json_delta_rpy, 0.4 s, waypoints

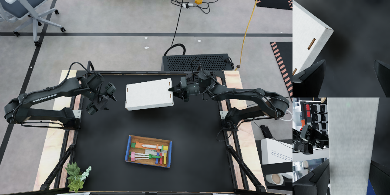R 133 -112 180, 0 97 -26, -1 -26 -97, 42. L 73 215 151, -7 -56 -83, -58 70 -42, 60. Camera -294 19 1025, 42 0 -91, 1 -100 0

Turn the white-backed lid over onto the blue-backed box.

{"right": {"position": {"x": 0.0, "y": 0.0, "z": -0.1}, "grip": 0.00}, "left": {"position": {"x": -115.3, "y": -2.3, "z": -4.0}, "rotation": {"roll": -4.6, "pitch": 19.7, "yaw": 17.6}}}
